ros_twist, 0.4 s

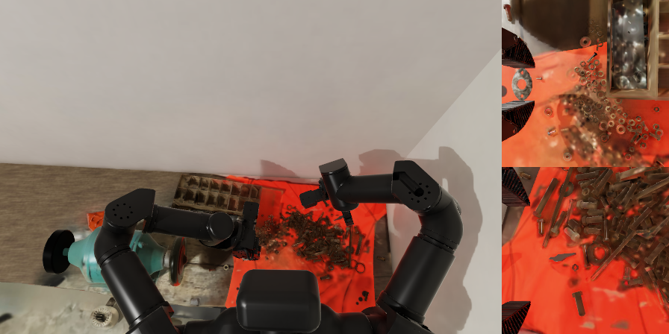R 413 -310 91, -7 -34 -94, 99 13 -12, 105. L 269 58 69, -2 0 -100, -19 -98 0, 39. Camera 16 56 1249, 45 -2 -89, -5 -100 0

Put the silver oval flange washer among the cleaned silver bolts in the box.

right_twist: {linear: {x: 0.000, y: 0.000, z: 0.000}, angular: {x: 0.00, y: 0.00, z: 0.00}}
right_gripper: {position: 0.105}
left_twist: {linear: {x: 0.114, y: 0.028, z: 0.005}, angular: {x: 0.00, y: 0.00, z: -0.04}}
left_gripper: {position: 0.000}
